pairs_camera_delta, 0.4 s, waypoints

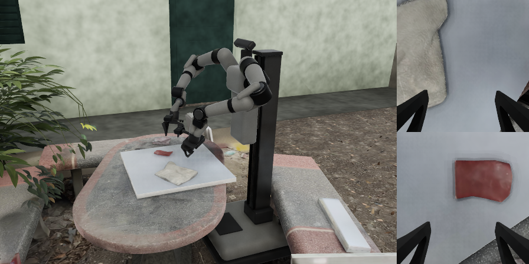R -150 16 2048, -10 99 2, -96 -10 26, 69. L -34 96 1803, -14 68 72, 56 -55 62, 70. Camera 839, 0 -94 -34

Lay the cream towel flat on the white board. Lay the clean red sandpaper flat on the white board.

R: position x=+2 y=-7 z=+2 rotation rx=+0.0 ry=-0.9 rz=-0.2 grip=+1 | L: position x=+0 y=+0 z=+0 rotation rx=+0.7 ry=-0.1 rz=+0.1 grip=+1
